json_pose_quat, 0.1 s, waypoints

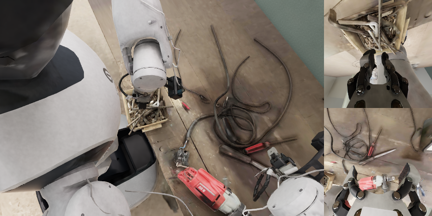R 460 -348 220, 55 14 -82, 26 -97 1, 120. L 190 26 108, -15 6 -99, -37 -93 0, 16. Camera 145 -233 775, 14 30 -94, 91 -42 0
{"right": {"position": [0.460, -0.348, 0.220], "rotation": [0.035, -0.946, -0.128, -0.297], "gripper": 0.120}, "left": {"position": [0.190, 0.026, 0.108], "rotation": [0.016, -0.979, 0.189, 0.080], "gripper": 0.016}}

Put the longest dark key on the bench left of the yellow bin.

{"left": {"position": [0.186, 0.026, 0.104], "rotation": [0.014, -0.979, 0.186, 0.078]}}
